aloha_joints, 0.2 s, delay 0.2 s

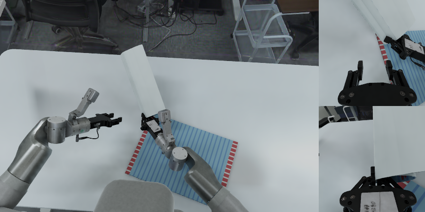R joints 20 25 -51 -98 50 7 -15, 510 42 76, 79 58 -19, 52 -80 -29, 2. L joints -18 58 22 -111 -85 50 0, 465 157 129, 52 -63 -58, -50 -78 39, 44. Camera -34 -47 1176, 48 2 -88, 6 -100 1
[-0.317, 1.008, 0.383, -1.930, -1.482, 0.865, 0.001, 0.63, 0.344, 0.431, -0.898, -1.703, 0.872, 0.126, -0.270, 0.03]

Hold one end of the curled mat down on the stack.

[-0.408, 1.030, 0.513, -2.015, -1.190, 0.820, -0.125, 0.64, 0.343, 0.532, -0.959, -1.780, 0.653, 0.105, -0.362, 0.00]
